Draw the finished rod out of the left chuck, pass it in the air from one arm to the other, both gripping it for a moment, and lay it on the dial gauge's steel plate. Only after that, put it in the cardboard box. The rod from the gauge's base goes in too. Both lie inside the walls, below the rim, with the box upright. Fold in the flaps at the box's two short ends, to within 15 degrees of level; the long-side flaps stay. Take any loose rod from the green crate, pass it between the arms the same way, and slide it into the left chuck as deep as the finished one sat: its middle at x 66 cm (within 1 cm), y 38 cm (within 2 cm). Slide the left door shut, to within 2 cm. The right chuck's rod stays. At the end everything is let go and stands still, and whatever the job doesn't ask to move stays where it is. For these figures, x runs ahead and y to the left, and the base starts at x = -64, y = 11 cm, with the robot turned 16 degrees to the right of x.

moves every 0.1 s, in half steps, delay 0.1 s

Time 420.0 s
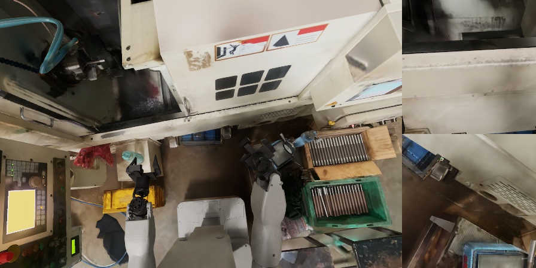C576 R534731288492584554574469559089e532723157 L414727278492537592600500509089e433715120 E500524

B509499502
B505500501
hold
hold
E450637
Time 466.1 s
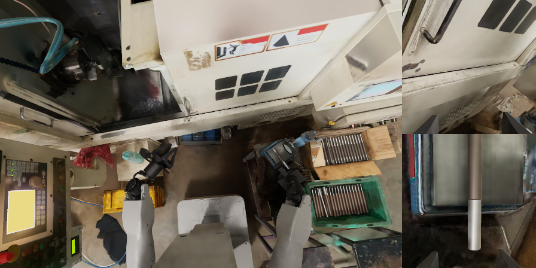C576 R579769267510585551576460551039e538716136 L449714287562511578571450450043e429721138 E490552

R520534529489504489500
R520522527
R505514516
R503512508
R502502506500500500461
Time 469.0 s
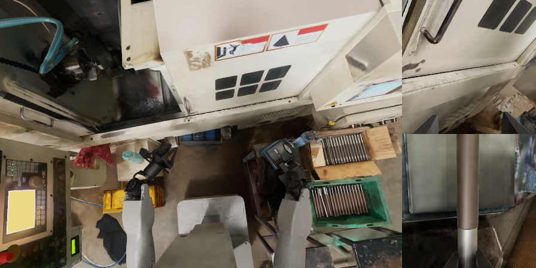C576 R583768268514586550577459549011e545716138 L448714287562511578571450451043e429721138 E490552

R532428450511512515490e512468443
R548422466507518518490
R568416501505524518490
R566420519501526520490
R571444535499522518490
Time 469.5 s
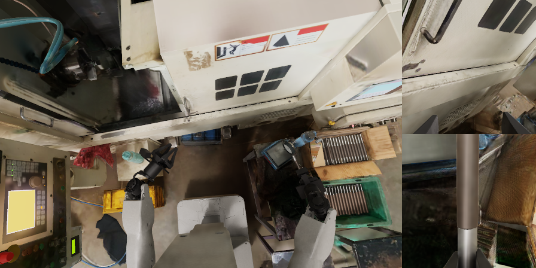C576 R595752257508584553590471534011e547712130 L449714287562511578571450450043e429721138 E490552

R581458544501518512490
R591482543499514508490
R585498544496510506490
R585504544496510506490e532520586
R587502544496510506490e525520592
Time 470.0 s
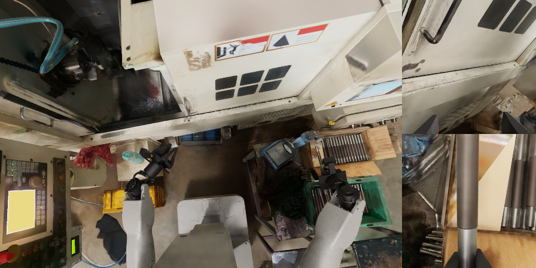C576 R615747266505587550596482522011e559717146 L449714287562511578571450450043e429721138 E490552

R588502548498512506490
R582506548496510506490
R581500542496508504490
R581496536496508502490e532500580
R556496528498506502490e509502572
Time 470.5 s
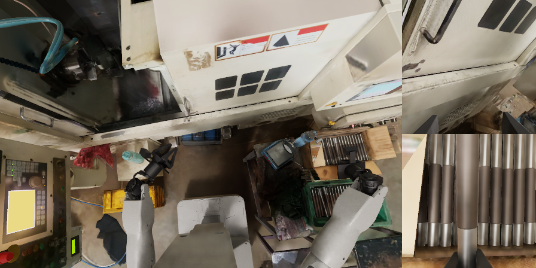C576 R636750275504589546598488514011e568719164 L449714287562511578571450450043e429721138 E490552

R536496527500506502490
R507500518
R504502502
R504494498
R504494498
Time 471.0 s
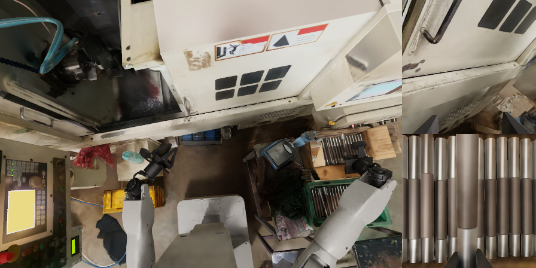C576 R641751279504589545599490511011e570720173 L449714287562511578571450450043e429721138 E490552

R504494498
R504494498
R502494500
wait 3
R500510500488500501490
R500520500476500502490
R502532504468498500490
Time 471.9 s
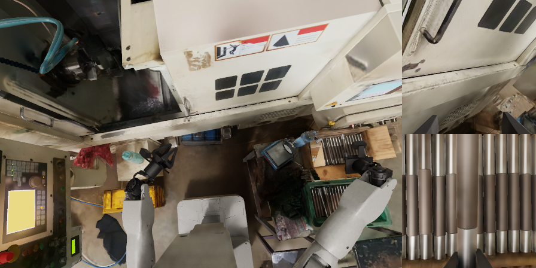C576 R641752279504592540599491511011e572719174 L449714287562511578571450450043e429721138 E490552

R508538503464498499490e533486544
R508536503478498498490e496500548
R501532514
R486530507
R490526497e464510523
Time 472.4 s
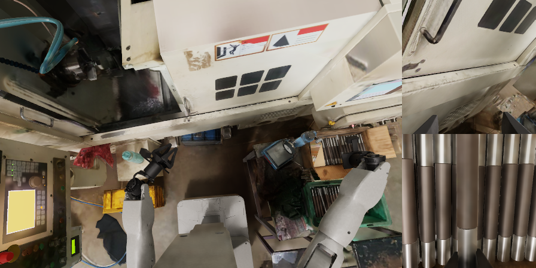C576 R643760280505597523599491513011e577718181 L449714287562511578571450450043e429721138 E490552

R494510500e470508522
R493500509
R488500507
R498498502
hold
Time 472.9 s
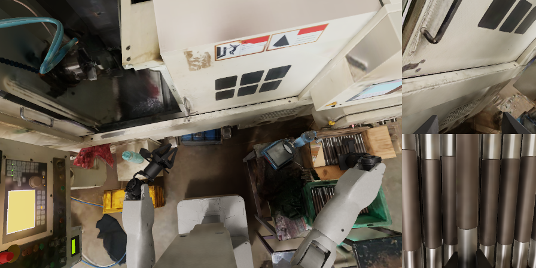C576 R642764279504598522599493513011e572720183 L449714287562511578571450451043e429721138 E490552

R498498502
R498498502
R498496502
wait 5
R498498500500500500514
R500498500500500500514
R500496500500500500512
hold
hold
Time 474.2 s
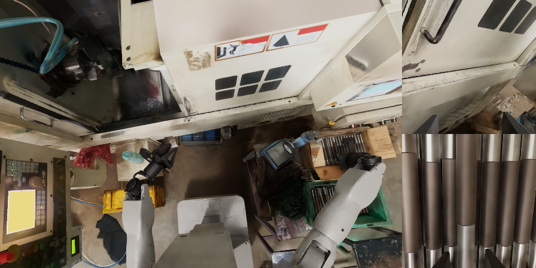C576 R642764279504597522599493513023e572720183 L449714287562511578571450451043e429721138 E490552

hold
hold
R500484496
R500468494
R523444490508498501496
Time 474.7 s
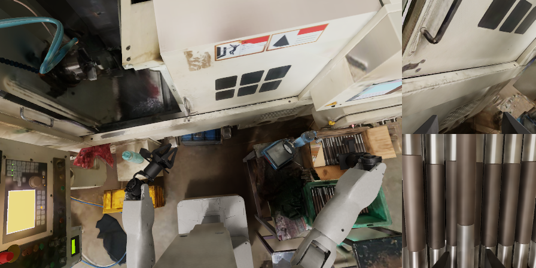C576 R641762279503597523599494514023e572719183 L449714287562511578571450451043e429721138 E490552

R551428486518496499500e503496508
R587426490530494500489e506494522
R596436503540492503491
R599452507542488505492
R606458498540488503500
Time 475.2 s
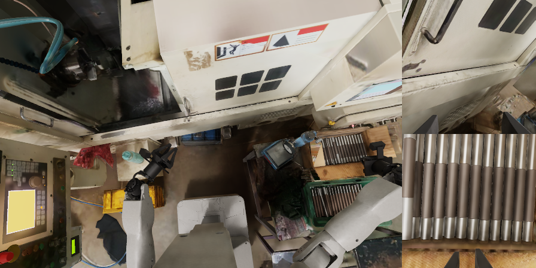C576 R659746277499589546598491518009e577717186 L448714287562511578571450451043e429721138 E490552

R617470488534486504493
R621482481530484504500e589452516
R621502475526484504500e601440513
R622516467522482502500
R589542480512488501500
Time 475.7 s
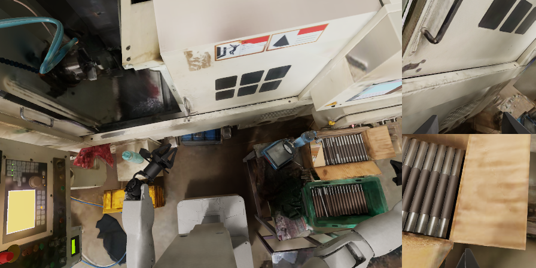C576 R686745273488571569595488529000e593709191 L448714287562511578571450451043e429721138 E490552

R558558502508492501500e565442535
R522558528506496502500
R497562538
R484540551
R484514559
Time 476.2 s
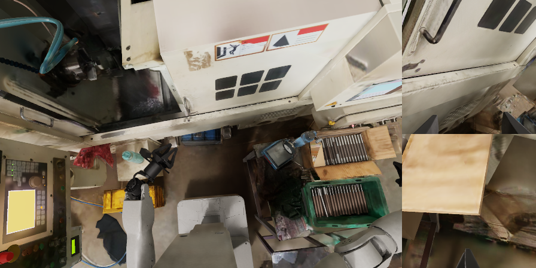C576 R696759275484567572594487533000e605699198 L449714287562511578571450450043e429721138 E490552

R489470541
R497438518
R488426507500504498500
R474434504496506496500
R450452500491508493500
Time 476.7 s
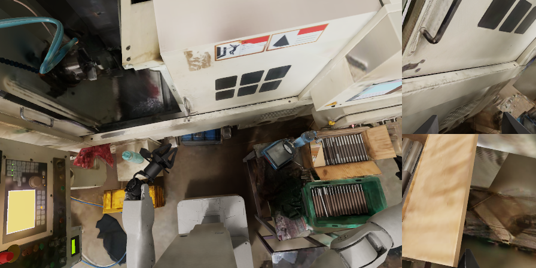C576 R694749281486569571594487531000e602701199 L449714287562511578571450450043e429721138 E490552

R429476493485512493500
R417504488483514493500
R415514494483514491500
R424522498481516491500
R430528501479518494500
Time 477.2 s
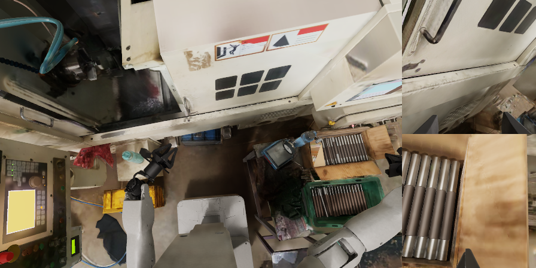C576 R678744281499577563596483521000e586713191 L449714287562511578571450450043e429721138 E490552

R446536504480516495500
R456542503482512497500
R472540502488508499500
R484532501494504498500
R494520498
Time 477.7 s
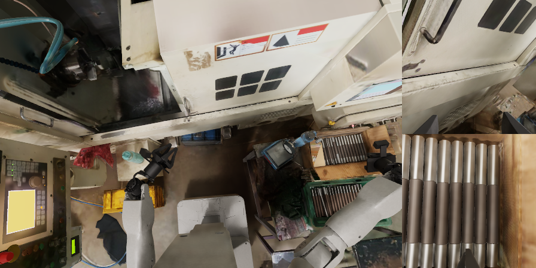C576 R667753283508585551598482513000e576718189 L449714287562511578571450450043e429721138 E490552

R494516498496500500500
R494508500
R498504500
hold
hold
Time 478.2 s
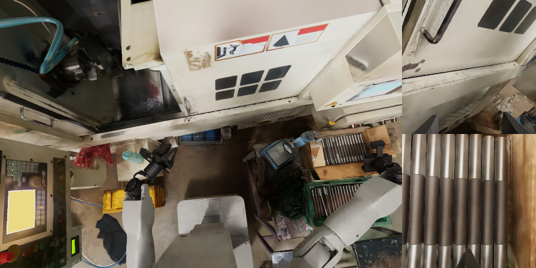C576 R666756282509586550598483513000e575718189 L449714287562511578571450450043e429721138 E490552

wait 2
R500482500
R500468500
R501444484500500500514
R501428466500500500506
R507434425498500500507
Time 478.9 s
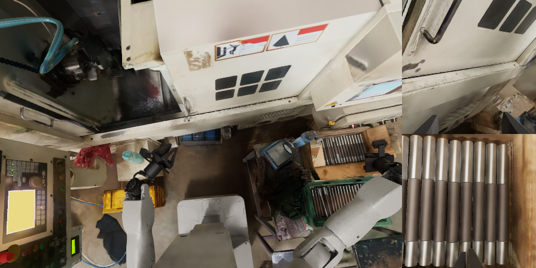C576 R664750281507587550598484514005e576718187 L449714287562511578571450451043e429721138 E490552

R508448395498502500500
R502464382496502504510
R492472382496500506507
R476480385498498506510
R466482386498500504507e476490391
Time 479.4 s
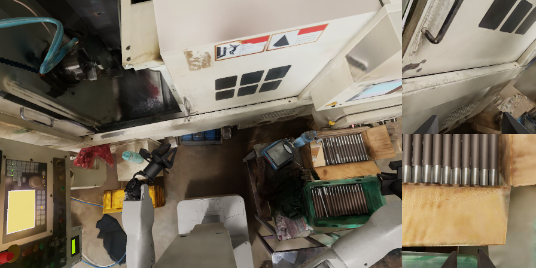C576 R665737257505587549598487513015e576717170 L448714287562511578571450451043e429721138 E490552

R444498394496500504509e460490385
R426510393494500504506e444488384
R409526404496500504506
R400536421496500504500
R393540437496500506505
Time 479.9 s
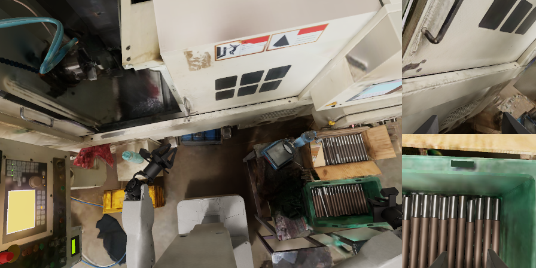C576 R650738233504588547598489513027e563716146 L448714287562511578571450451043e429721138 E490552

R392538444e408480418
R404534447e418470418
R411532438494500504500
R436522450
R452516471
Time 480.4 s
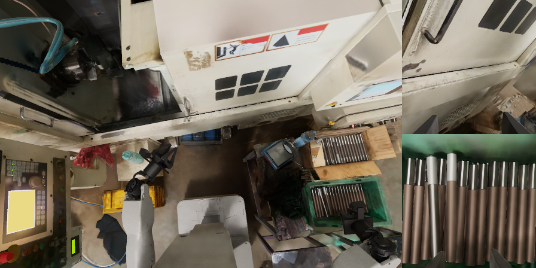C576 R627747220501589545599492513030e543713131 L448714287562511578571450451043e429721138 E490552

R475506488e486482471
R494498494e504484476
R501494492
R504494496
R500494502
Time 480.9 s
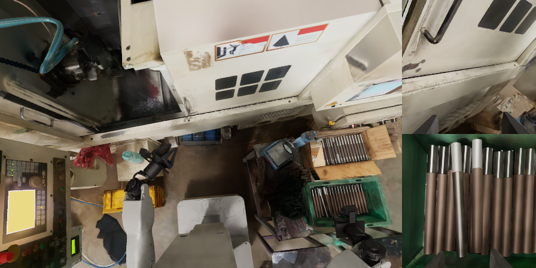C576 R622749217500589545599493513030e538711126 L448714287562511578571450451043e429721138 E490552

R500496502
hold
R500496502
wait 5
R504480500
R508464501
R529442508
R547430513502500498500e573484485
R580442530508500495492e595490505
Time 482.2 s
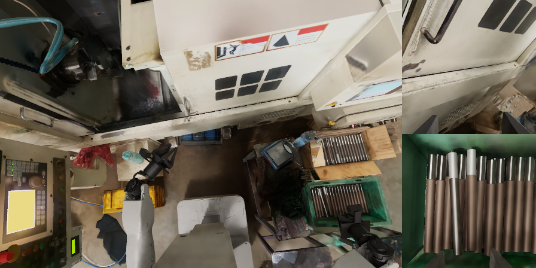C576 R625742219499589545599494513030e544711127 L448714287562511578571450451043e429721138 E490552

R603462539508498495492
R614478546510500497487
R606478556512498499492
R604480557512496499490
R606482554510496497494
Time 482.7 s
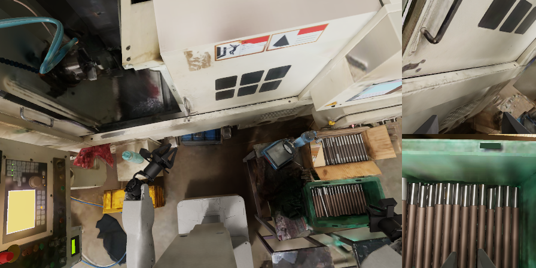C576 R649735229500586552599491513012e566711135 L448714287562511578571450451043e429721138 E490552

R603488561512496497500
R597494567512494499500
R587502572512492501494
R582506574512490499494
R574512579512488499500
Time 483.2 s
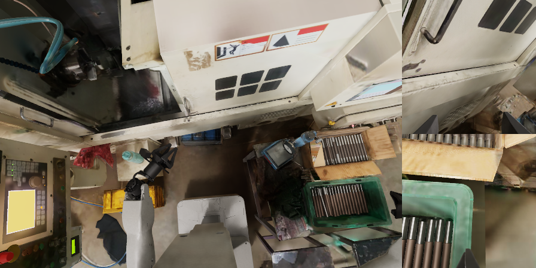C576 R673735243498581559598489518000e585710152 L448714287562511578571450451043e429721138 E490552

R568518579512486501500
R568518579512486501500
R570516579512488501500
R565512573512490499500
R559510568512490499500
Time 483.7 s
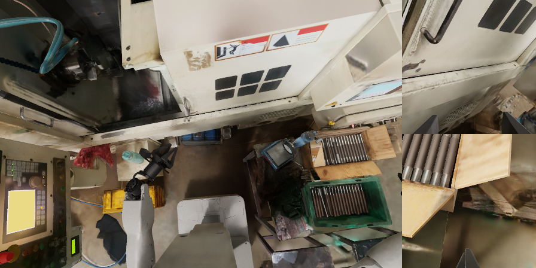C576 R689743262490575566595488529000e600704171 L448714287562511578571450451043e429721138 E490552

R544506549508492501500
R533500536506494502500
R517494519
R506496506
R502496500
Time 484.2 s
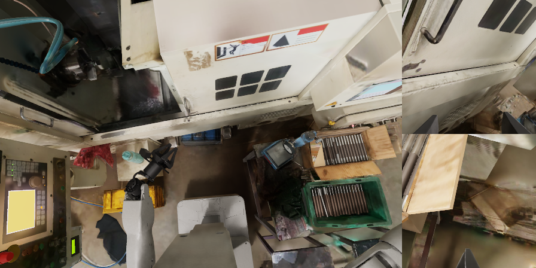C576 R698744272486571569593485534000e609698184 L448714287562511578571450451043e429721138 E490552

hold
hold
hold
hold
hold
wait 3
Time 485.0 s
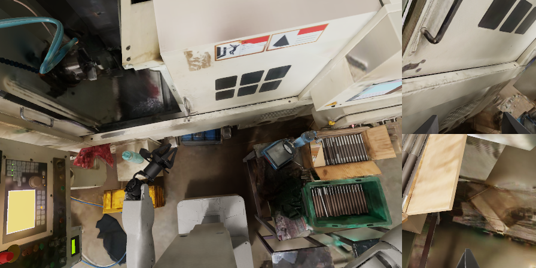C576 R698744272486571569593486534000e609698184 L448714287562511578571450451043e429721138 E490552

hold
R497500512
R496502522
R491508541
R492508555
R486506559498502500500
R486498559
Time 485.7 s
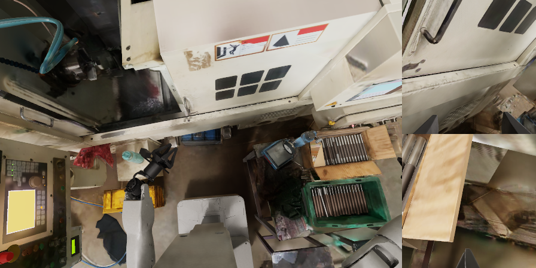C576 R695748279485571569593487533000e608698188 L449714287562511578571450451043e429721138 E490552

R470490534496506496500
R454482507492508497500
R441488490490510495500
R434506481488512497500
R424516479486510497500
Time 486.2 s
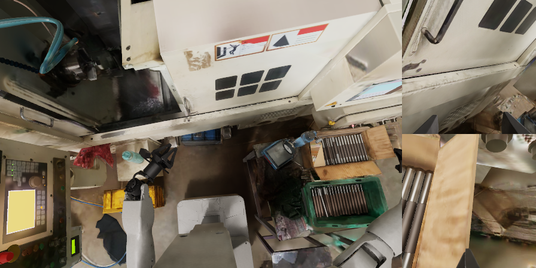C576 R687742287495574567595483526000e602703187 L448714287562511578571450451043e429721138 E490552

R421522482484510497500
R433522487483514493500
R441518492483516493500
R452526495484514495500
R460532499486512497500
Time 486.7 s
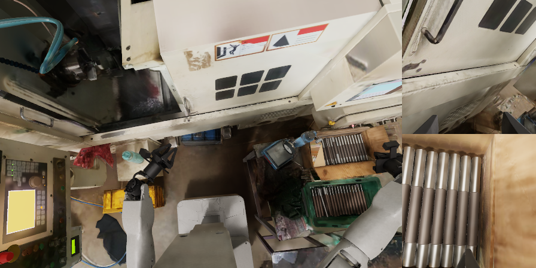C576 R670749283505583556597483517000e590712178 L448714287562511578571450451043e429721138 E490552

R476532498490508497500
R486528499494504498500
R492522499
R496514500496500500500
R498504500
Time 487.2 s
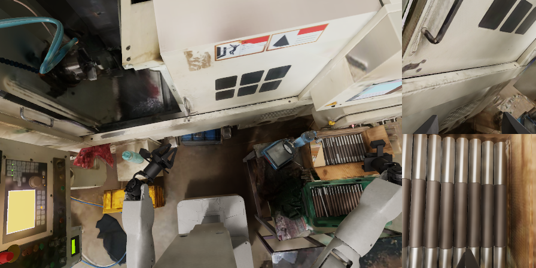C576 R665756283508586550598483513000e586714178 L448714287562511578571450451043e429721138 E490552

hold
R502494500
R502494500
R502494500
R502496500
R502496500
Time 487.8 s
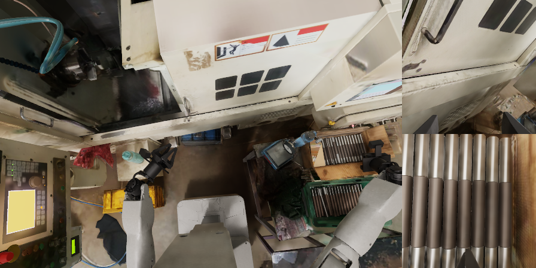C576 R665757283508587549598483514000e586714178 L448714287562511578571450451043e429721138 E490552

R500496502
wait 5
R502482498
R502468498
R508444499
R518428495502500498500
R540420497512496503500
R552422502519494511500
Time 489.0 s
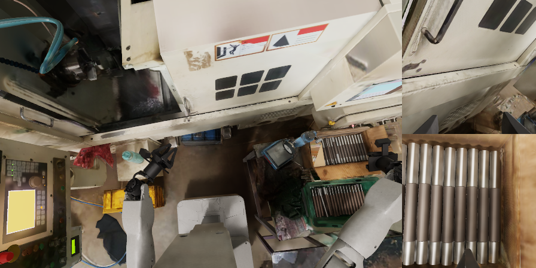C576 R666747283506586551598484514000e589712178 L448714287562511578571450451043e429721138 E490552

R571434507525492516500
R575442517531488518500
R582462522531490518500
R584480526527492516500
R578498529523492514500
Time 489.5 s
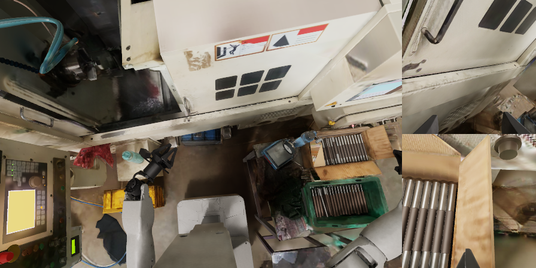C576 R684735285490571569598495520000e600705186 L448714287562511578571450451043e429721138 E490552

R574504531521492515500
R548520523513496509500
R523532514506500504500
R503536512
R492546505
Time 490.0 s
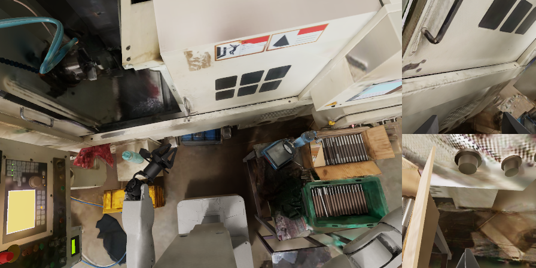C576 R696740290482562577597499524000e610695199 L448714287562511578571450451043e429721138 E490552

R494534502
R496520502
R498504504
hold
hold
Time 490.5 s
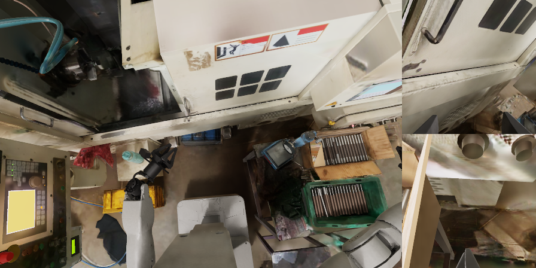C576 R695747290481562577597500524000e609695201 L448714287562511578571450451043e429721138 E490552

hold
R494498500
R490496501
R482498497
R477500494
R475502492
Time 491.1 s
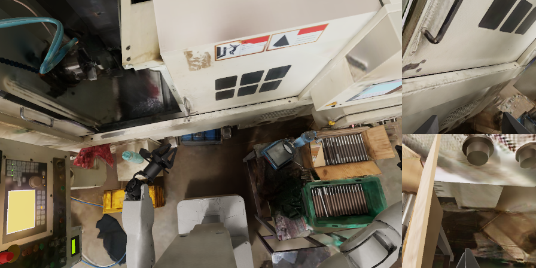C576 R693746291482561577597499524000e608697200 L448714287562511578571450451043e429721138 E490552

R473502492
R479500491
R483500493
R492500495
R496502496
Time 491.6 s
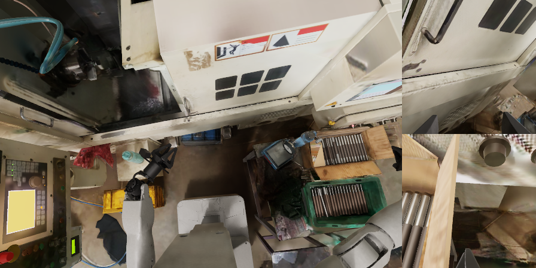C576 R689745290482561577597499524000e604701197 L448714287562511578571450451043e429721138 E490552

R498500496
R498500496
hold
R498502496
hold
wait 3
